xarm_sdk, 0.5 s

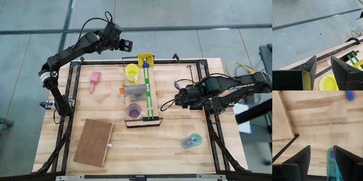R -39 -253 191, -8 18 -98, -10 -98 -17, 36. L 309 92 298, 61 -38 -69, -41 -90 13, 23. Camera -304 5 1036, 40 1 -92, -1 -100 -2
right.set_servo_cartesian([-39.1, -253.4, 190.5, -170.3, 5.3, -4.8])
right.set_gripper_position(373)
left.set_servo_cartesian([309.5, 91.9, 298.3, 169.3, -45.2, -16.8])
left.set_gripper_position(245)

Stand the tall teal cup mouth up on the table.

right.set_servo_cartesian([-62.8, -292.8, 170.9, -171.1, 13.5, -5.8])
right.set_gripper_position(369)
left.set_servo_cartesian([309.5, 91.8, 298.1, 169.3, -45.2, -16.8])
left.set_gripper_position(252)
